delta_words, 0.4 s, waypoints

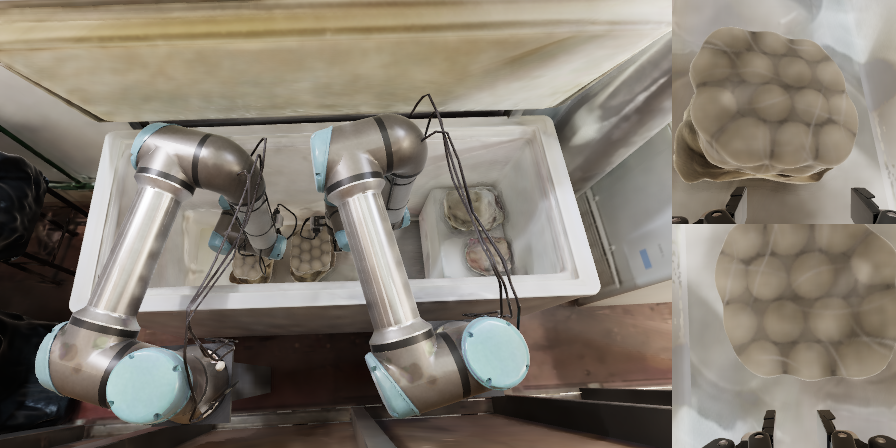R -10 1331 440, 0 99 -17, -2 17 98, 34. L -213 1345 432, 38 89 -23, -3 -24 -97, 77. Camera 1529, -1 93 36, 100 1 0

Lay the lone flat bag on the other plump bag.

R right 5 up 32 near 2 cw 1 tipleft 8 open 22 L left 3 up 36 near 1 tipaway 2 cw 1 tipleft 3 open 1
